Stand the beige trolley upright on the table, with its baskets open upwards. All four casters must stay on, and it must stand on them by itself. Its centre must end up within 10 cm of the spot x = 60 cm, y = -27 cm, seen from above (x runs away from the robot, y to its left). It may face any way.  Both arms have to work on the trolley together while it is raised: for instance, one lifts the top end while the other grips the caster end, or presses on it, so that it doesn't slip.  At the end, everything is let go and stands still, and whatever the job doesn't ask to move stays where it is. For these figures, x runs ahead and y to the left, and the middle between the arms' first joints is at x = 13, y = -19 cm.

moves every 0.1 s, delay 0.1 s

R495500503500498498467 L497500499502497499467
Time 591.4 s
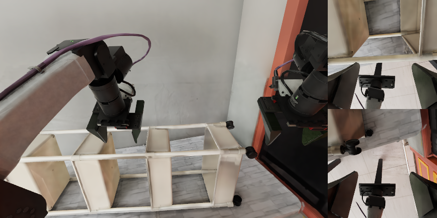C524 R580560338504588547600500492087 L466561348501588547600502494087

R491500505501496497467 L494500498504495498467
R478500513501489493479 L484501496509487494480
R469499519502484488500 L475496494516480491500
R461499526503479483500 L466491493523472487500
R460500531504477480500 L463487495528467485500
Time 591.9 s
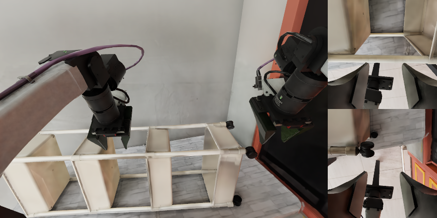C524 R568560342502587549599493510055 L460565344498586551600497509054

R463499534505476478500 L461488499529464484500
R466497535507475477500 L461488502530463484500
R469493536508475476500 L461487504530463485500
R471489537510474476500 L461486503531463485500
R472488538511473476500 L459484502531463485500
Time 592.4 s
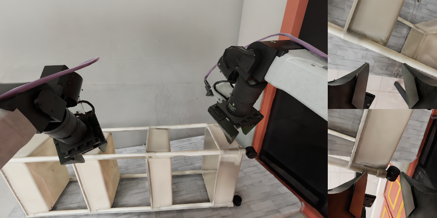C524 R550563353504585552585470544055 L444566339484570570583472547054

R473489537510472476500 L457483501532463486500
R475490536510471476500 L457481501532463486500
R475489537510470476500 L458481500532464486500
R477489536510470476500 L457479499532463486500
R478489537510469476500 L456479498532463487500
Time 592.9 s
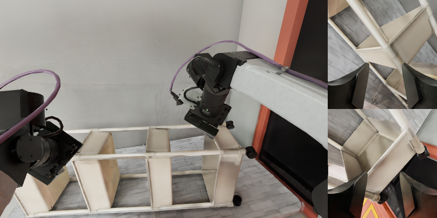C524 R538564365503581559552448568055 L428567335458553574547443567054

R479489537510469476500 L456478496532463487500
R481489536510469477500 L455477494533462488500
R484491532509472479500 L459477494530466490500
R486492528508475481500 L464477494527470492500
R489495521506481485500 L471477495522477495500
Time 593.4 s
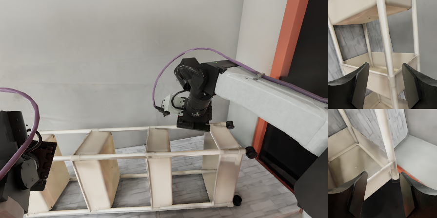C524 R532563376499575566513435575055 L415566332436542564508420560054

R491499516504486488500 L478479496518482498500
R493501510502491492500 L485481497514488500500
R494502507501494494500 L489484498511492501500
R495502505501496496500 L492484497508494502500
R495502504501497497500 L493485497507495503500
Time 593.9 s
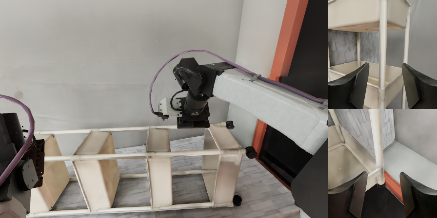C524 R530562379498574568499432574055 L411564332430539560497415552054

R495502504501498498500 L494486498506496503500
R496503503 L494486498506496504500
R497503502 L495487498505496503500
R498503502 L496491498504497503500
L498495499502499501500
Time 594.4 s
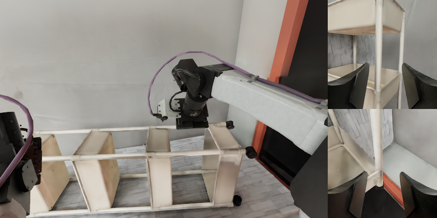C524 R529563380497573568496432573055 L410561331427534559497412548054

L499498500
R502498500
R502498500 L501501501
R501498500 L502501502
R501498499 L502501502
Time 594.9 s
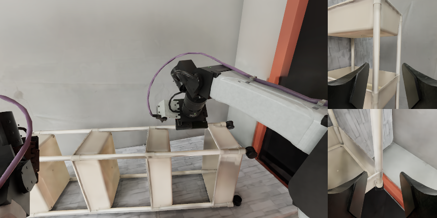C524 R529563380498573568496432573055 L409561331426533559498412547054

L502501502
L502501501
L502501501
hold
hold
hold
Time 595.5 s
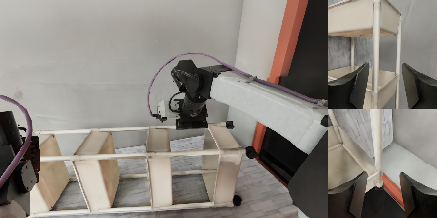C524 R529563380498573568496432573055 L409561331427533559498412547054

R500502500 L500506502
R500504501 L499512504
R500512506 L498520511
R499519511499501500500 L498526518499501501500
R499524517 L498523525
R500526522 L496520528
R501528524 L493514527502497502500
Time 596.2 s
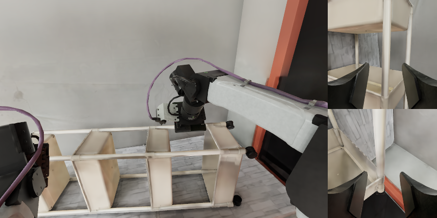C524 R528568383498574568496432573055 L410571338430537561498414550054

R502527524 L492509525503496503500
R502520520 L493503518504495503500
R501515515 L494500512504495503500
R500510510 L495498505504495502500
R501508507 L495498502503496502500
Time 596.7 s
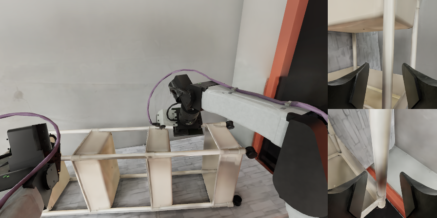C524 R528574388499573568496432573055 L409575345429536561499413550054

R502508505 L496499500502497502500
R502509504 L497501500501497501500
R502509504 L498502499
R502509504 L498502499
R501509503 L498502499
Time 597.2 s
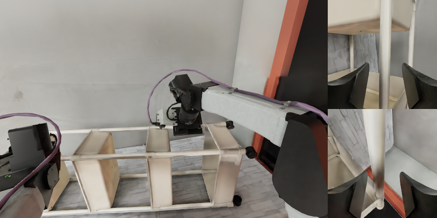C524 R528574389500573569497431573055 L408574346428534560498412548054

R499507501 L498502499
R498503500
R498500500
hold
hold
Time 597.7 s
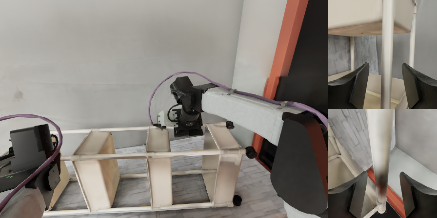C524 R528576389499574567496433574055 L408575345427534559498412548054

hold
hold
R500499500500500500460 L501500500500501500460
R500499500500500500460 L501500500499501500460
R500499500500500500461 L501500500499501500461
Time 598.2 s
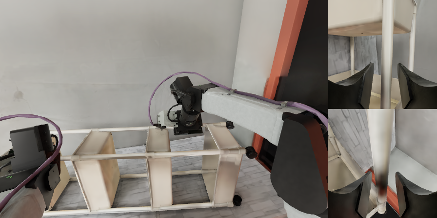C524 R528576389498574567496433574016 L407574345427533559498412547016

R501499500500501500484 L501501500499500500485
R500498500501500500487 L501501500499500500486
R500498500501500500487 L501501500499500500486
R500498500500500500487 L501501499499500500486
hold
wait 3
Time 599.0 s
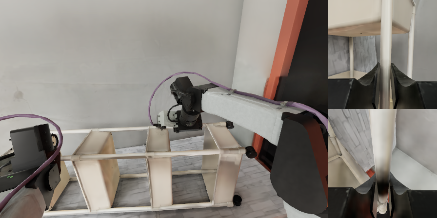C524 R528577389498574567497433574014 L407574345427533559498412547015

R500495500501500501490 L500497501
R500493500 L500492502499501501490
R500485500501502503490 L499477505499502502490
R500478499501503504490 L498461509500503504490
R501469498501505508490 L497438515502505508490
R501460496503506511490 L497418521505507511490
R502453496506507514490 L499402525509509515490
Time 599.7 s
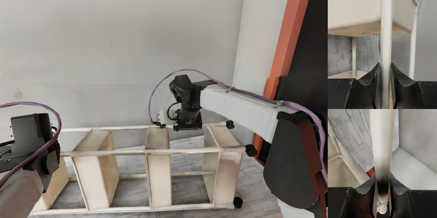C524 R528575389498577563500437577014 L407568349428538558501417555015

R503452496508509516490 L502395527511510516490
R506458495508509517490 L507398527512510517490
R508462493508510517490 L510400527511510517490
R510463491509511517490 L516399525513511518490
R511457489512512518490 L520393523515511519490
